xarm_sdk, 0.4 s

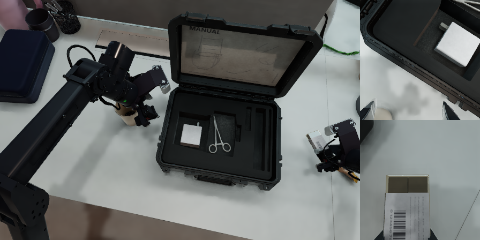R 455 -373 70, 49 33 -80, 51 -86 -4, 38. L 459 134 155, 23 -45 -86, -84 -54 5, 63. Camera 146 -7 778, 42 8 -91, 19 -98 0
right.set_servo_cartesian([454.7, -373.3, 70.4, -177.3, -36.3, 29.2])
right.set_gripper_position(370)
left.set_servo_cartesian([458.9, 134.3, 154.6, 176.5, -30.2, -55.5])
left.set_gripper_position(611)

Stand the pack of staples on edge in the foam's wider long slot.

right.set_servo_cartesian([449.7, -321.2, 110.6, -177.6, -40.4, 43.2])
right.set_gripper_position(304)
left.set_servo_cartesian([456.6, 69.2, 171.3, 175.5, -44.2, -66.7])
left.set_gripper_position(623)
